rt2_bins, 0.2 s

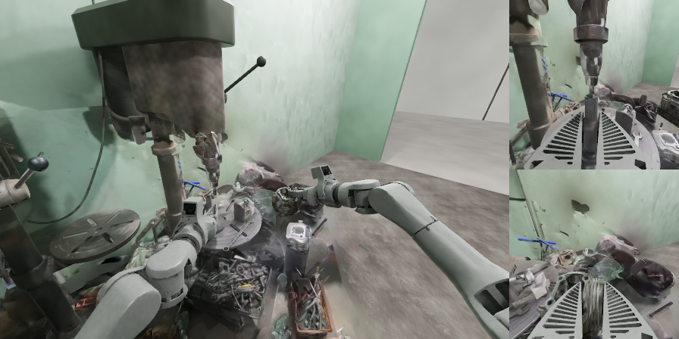R 767 -148 106, 80 39 -45, 43 -90 -2, 35. L 624 177 123, 97 -2 -22, -3 -100 -1, 26. Base. Camera 29 25 545, 91 -1 -42, 0 -100 1

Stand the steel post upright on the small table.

0 128 128 128 128 128 128 255 122 135 130 128 128 130 255 128 128 128
